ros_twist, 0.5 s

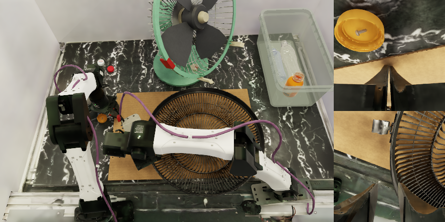R 131 132 123, 37 6 -93, 34 -94 7, 28. L 371 252 15, -2 -9 -100, 90 -43 2, 0. Camera -171 63 942, 50 -1 -86, -11 -99 -5

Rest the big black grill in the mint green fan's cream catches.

right_twist: {linear: {x: 0.000, y: 0.000, z: 0.000}, angular: {x: 0.00, y: 0.00, z: 0.00}}
right_gripper: {position: 0.028}
left_twist: {linear: {x: 0.000, y: 0.000, z: -0.001}, angular: {x: 0.00, y: 0.00, z: 0.00}}
left_gripper: {position: 0.000}
